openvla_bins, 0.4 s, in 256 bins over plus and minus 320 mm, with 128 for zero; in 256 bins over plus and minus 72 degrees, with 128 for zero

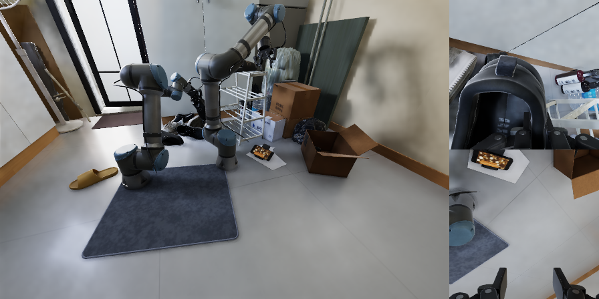R 244 -481 973, 5 99 -14, 87 -11 -47, 52. L -206 -440 1463, 51 27 82, 72 -66 -23, 15. Camera 700, 0 -84 -54

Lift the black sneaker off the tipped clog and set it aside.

128 128 128 128 128 128 152 141 122 112 118 119 128 1
